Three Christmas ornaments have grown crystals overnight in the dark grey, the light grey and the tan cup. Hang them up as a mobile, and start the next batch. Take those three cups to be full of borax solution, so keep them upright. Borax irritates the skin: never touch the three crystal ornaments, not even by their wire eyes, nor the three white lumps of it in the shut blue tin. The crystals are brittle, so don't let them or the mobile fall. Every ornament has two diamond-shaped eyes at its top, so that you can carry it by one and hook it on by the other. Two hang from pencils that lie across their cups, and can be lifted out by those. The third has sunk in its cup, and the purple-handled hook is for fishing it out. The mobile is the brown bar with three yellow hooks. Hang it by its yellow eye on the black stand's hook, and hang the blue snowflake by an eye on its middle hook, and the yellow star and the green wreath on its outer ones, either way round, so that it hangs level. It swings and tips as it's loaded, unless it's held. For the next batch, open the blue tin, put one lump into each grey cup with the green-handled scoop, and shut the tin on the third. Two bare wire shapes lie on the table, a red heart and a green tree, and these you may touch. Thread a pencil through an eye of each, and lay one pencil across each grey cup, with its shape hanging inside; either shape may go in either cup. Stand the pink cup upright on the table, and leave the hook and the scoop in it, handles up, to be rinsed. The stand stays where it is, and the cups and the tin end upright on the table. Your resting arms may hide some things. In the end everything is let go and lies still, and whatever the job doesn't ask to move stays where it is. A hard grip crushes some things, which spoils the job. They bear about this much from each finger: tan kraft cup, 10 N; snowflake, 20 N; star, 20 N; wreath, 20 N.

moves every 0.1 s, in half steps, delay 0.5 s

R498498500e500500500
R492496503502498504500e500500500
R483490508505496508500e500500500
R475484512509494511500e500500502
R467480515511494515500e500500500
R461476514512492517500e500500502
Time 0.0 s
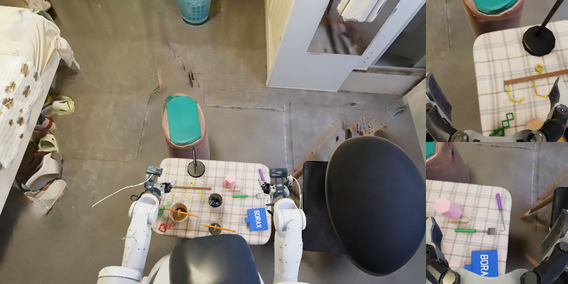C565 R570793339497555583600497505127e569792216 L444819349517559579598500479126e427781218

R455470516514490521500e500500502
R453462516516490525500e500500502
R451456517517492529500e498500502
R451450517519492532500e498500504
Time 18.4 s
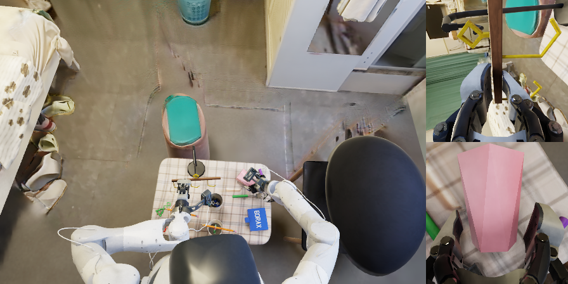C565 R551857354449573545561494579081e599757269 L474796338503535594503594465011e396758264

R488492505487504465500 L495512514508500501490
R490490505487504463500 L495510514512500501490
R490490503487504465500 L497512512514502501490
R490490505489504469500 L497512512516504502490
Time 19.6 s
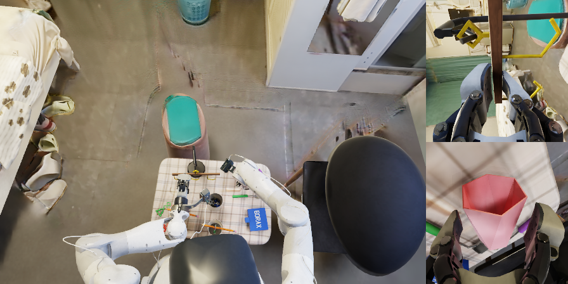C565 R547854358510597523558475578081e574751285 L474799346508513599502599487011e398763258

R504502496500500498460 L500504500
R504502496500500498460
R504502496500502498460
R504502498
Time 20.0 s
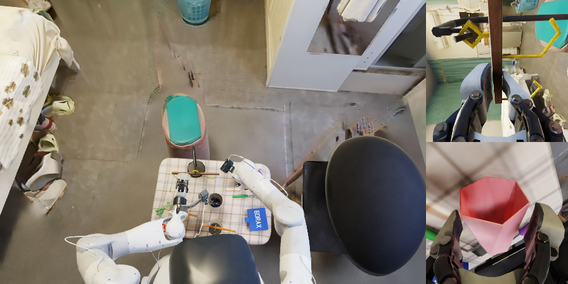C565 R547856358512597523558475577075e571752285 L473800347510506599501600494011e399764258

hold
hold
hold
hold
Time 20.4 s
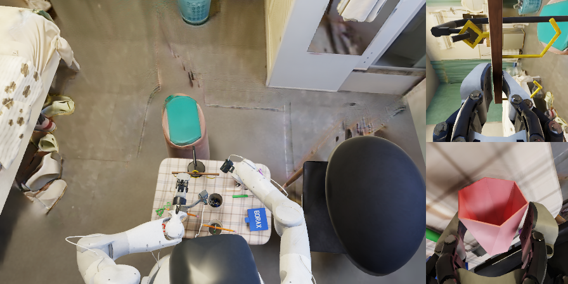C565 R547856358512597523558475577069e570753285 L473800348512503599501600496011e399764258

L500500500500500500520
L500500500500500500520
L500500500500500500516
hold
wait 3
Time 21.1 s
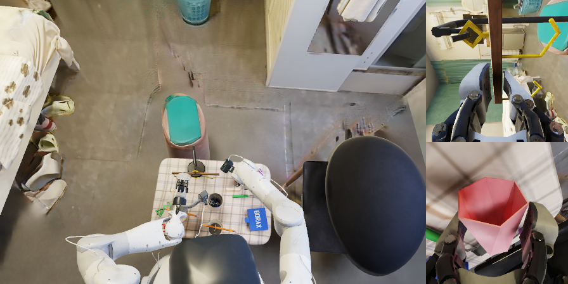C565 R547856358512597523558474577069e570753285 L473800347512503599501600497020e399764258

L499498492
L496498482
R500494498 L491486473494504501500
R500486498 L487474469486506503500
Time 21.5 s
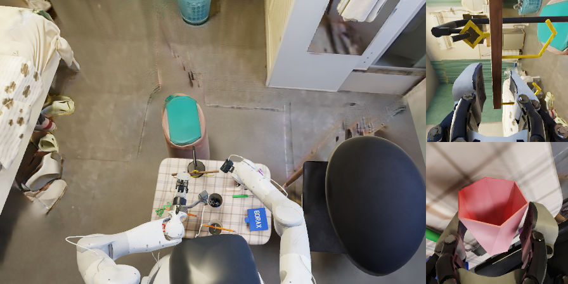C565 R547856358512597523558474577069e570753285 L473800347512503599501600497030e399764258

R498476502502500504490 L482452480478512502500
R495470509507500505490 L481434492474518500500
R495468511509502507490 L478422504474518502500
R491466513509504509490 L483426508472518503500
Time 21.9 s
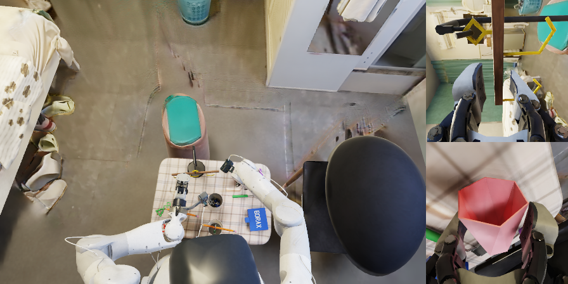C565 R547856358513597523558474577069e571752285 L473799345513504599501600496030e397763257

R489470515513506515490 L485432509472520503500
R486476517518506516490 L485436511472520503500
R487482513520506516490 L485446513472518503500
R485484515520508518490 L485450515474518502500
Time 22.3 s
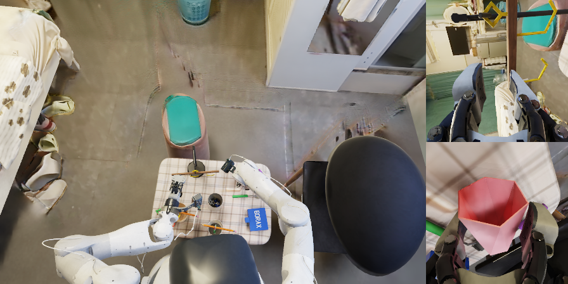C565 R548853357511596524559474576069e576751285 L469792341522523595497597477030e385751255

R487486511520508518490 L485458515474518504500
R485486513520508518490 L484460518474518504500
R485486511520508520490 L482460518472518505500
R485486513520508518490 L478458518472516505500
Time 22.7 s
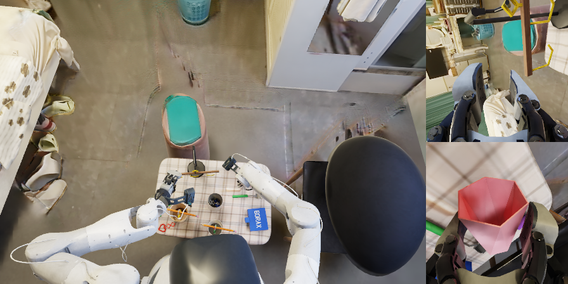C565 R547849359504594533565472571069e583749283 L467784341534547582490588454030e375734254

R487486511520508518490 L477458516474514502500
R485486511520508518490 L479460514476514502500
R489486511520508518490 L485470511484510501500
R485486513522508518490 L491476513490506501500
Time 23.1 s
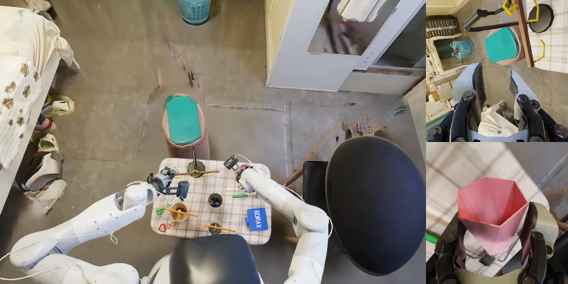C565 R544847362495588546573472562069e590750279 L465778341544565562479574437030e373725254

R487486513520508518490 L497488506487492495500
R487486509520508518490 L501490506487478489500
R489484511520508518490 L500496502476458480500
R487488509520508518490 L502496502465442471500
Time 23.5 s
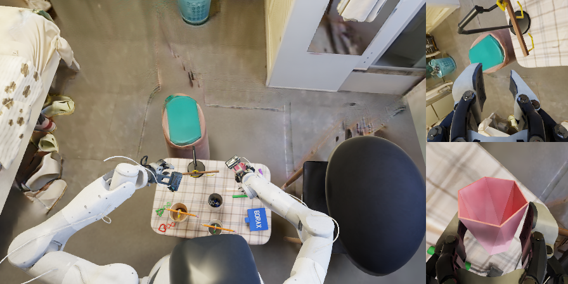C565 R542845364487580559580473553069e594753275 L461773342548577542469560426030e373721257

R489486511520508518490 L500498502459434468500
R489488509520508516490 L500498502454428464500
R493488513522510516490 L498498504454424462500
R491490511520510518490 L498498502454424464500
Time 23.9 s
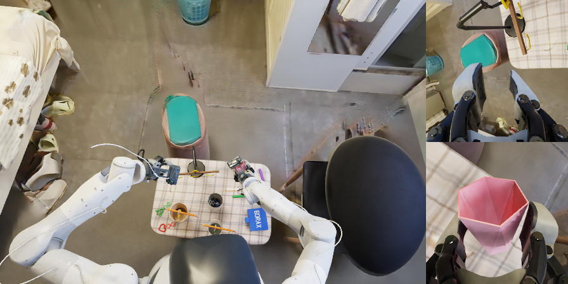C565 R540842367482568571586477545069e596757271 L460771343548579538482552416030e374721259

R491492511520508518490 L498500500452426464500
R493490511520508518490 L502498500452426462500
R495494509520510518490 L500500502452424462500
R495494511520510516490 L500500502454426462500
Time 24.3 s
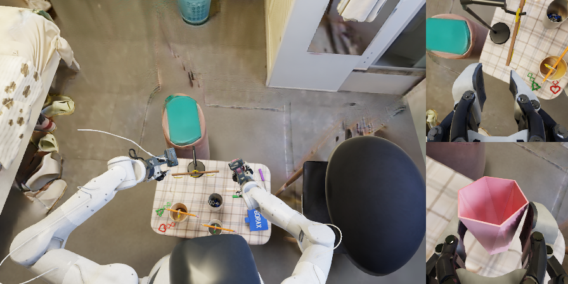C565 R537840368479554581591481537069e596762267 L460771343549579538539520410030e374722259

R495498509518508516490 L500500502454426462500
R495498509518508516490 L500500500452424464500
R499506508515508513490 L500498500452424464500
R499510508515506511490 L500498502454426462500
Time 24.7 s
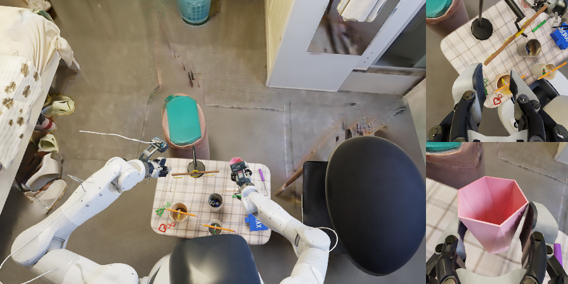C565 R536838370478539589595489529069e593768263 L459771343549579537581474448030e374723259

R501512506511504507490 L502498502458432464500
R502516504504504504490 L498500502465444471500
R503512506504502504490 L492500503466446477500e490466501
R501508506 L492502501459436474500e496480500
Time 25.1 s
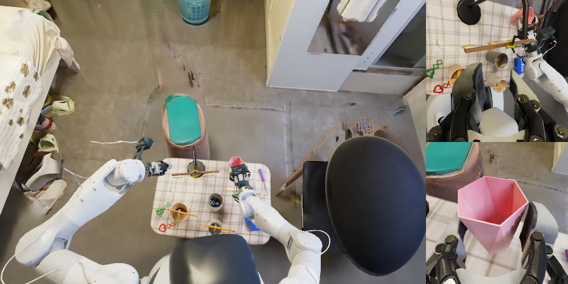C565 R534838371479525595597496522069e587774261 L458772343549579538581443513030e375727259

R503508506 L492502503455428470500
R501504506 L494502499464442475500
R500502504 L496502496459438472500
R500502504 L496502498461438470500
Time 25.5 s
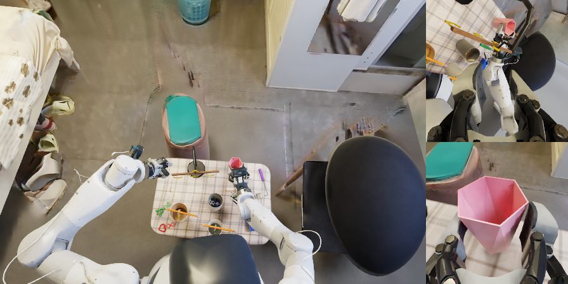C565 R534842372480518596598499520069e581777260 L459772342552577538551437559030e375729259

R500498504502502502516 L496502500472454479500
R500494504502502502516 L496502500481470488500
R501494506502500502513 L500500500491486495500
R501494506
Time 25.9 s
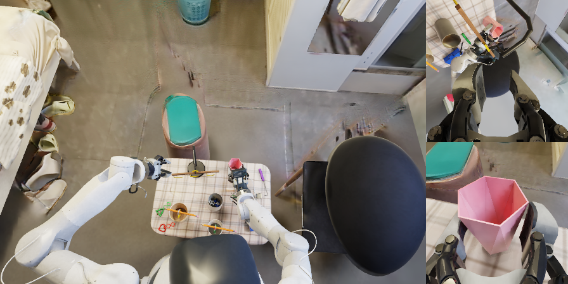C565 R534844372480517596598500520069e577778261 L459772341550577539508451587030e375727259

R500492504
R500494504
R500496504
hold
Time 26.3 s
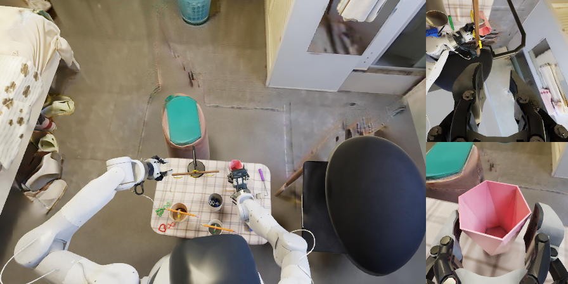C565 R534845372480517597598500520082e576778261 L459772341549578539475470592030e374726258

hold
hold
hold
R503498490
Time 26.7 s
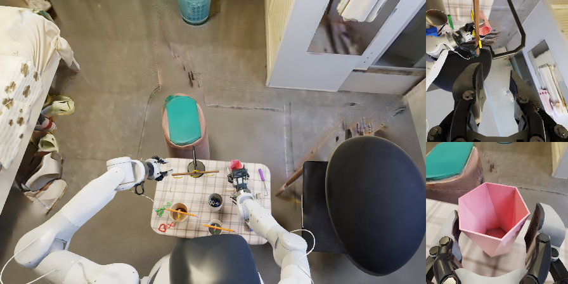C565 R534845372480517597598500520083e576778261 L459772341549578539474470592030e375726258

R506496477
R510494455
R510492437
R509490427500492496491
R509488425499486494491
R509492443500488496494
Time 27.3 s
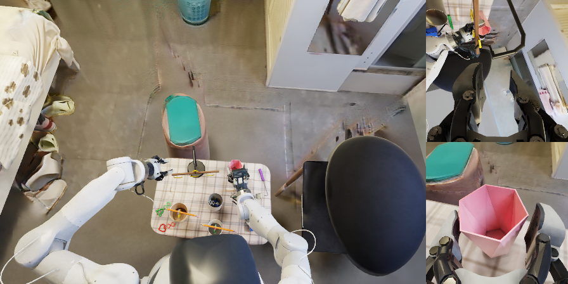C565 R534844372481516597598501520083e578778260 L459772341549578539474470592030e375726258

R507492443501484492492
R508486433503476488492
R513490447501480490495
R513490447501480490491
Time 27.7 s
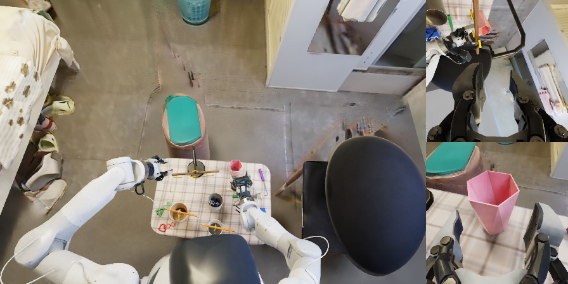C565 R537841360478516596597499522078e590777254 L459772341549578539474470592030e375726258

R510486437503474486492
R515494446501478488495
R517492446501478488492
R518490436501474486492
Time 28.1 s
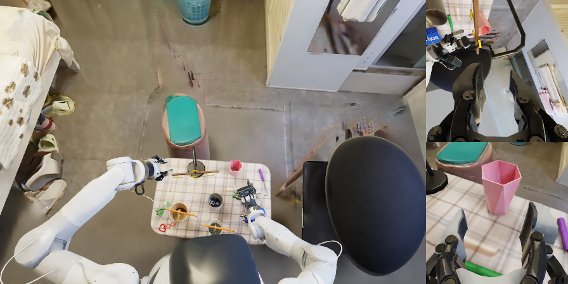C565 R540839348467516593594492534069e601772248 L459772341549578539474470592030e375726258

R521494444499480488495
R519494444501480488492
R518492434501474486493
R519496446499480488495
